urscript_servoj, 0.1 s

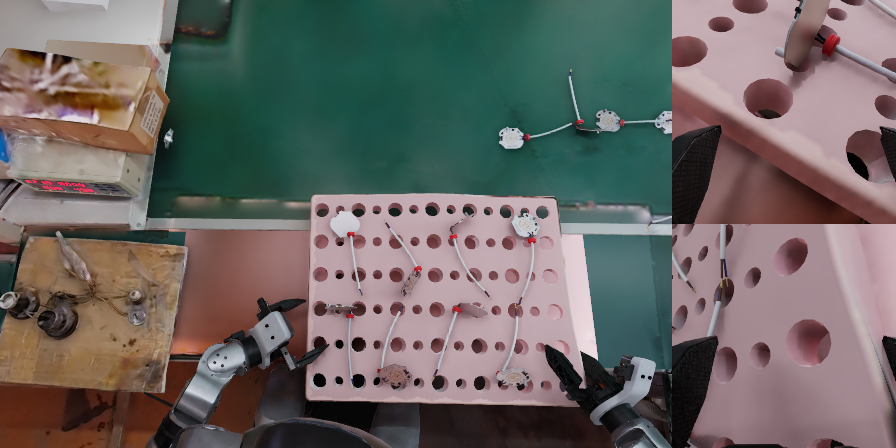R joints 0 -51 -42 20 22 60 74, 216 -352 80, 70 43 -57, 5 -82 -57, 82. L joints 22 32 -1 -48 -16 38 -37, 181 69 66, 53 -71 -47, -75 -65 13, 82. Camera 162 -4 861, 25 8 -97, 19 -98 -3
servoj([0.0019, -0.8915, -0.7352, 0.3502, 0.3886, 1.0463, 1.2880]) # right
rq_move(0) # right
servoj([0.3850, 0.5625, -0.0137, -0.8352, -0.2862, 0.6551, -0.6537]) # left
rq_move(0) # left

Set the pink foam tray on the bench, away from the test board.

servoj([0.0403, -0.9146, -0.7410, 0.4437, 0.3943, 0.9991, 1.3718]) # right
servoj([0.4542, 0.5345, -0.1934, -0.8734, -0.1974, 0.5494, -0.6174]) # left
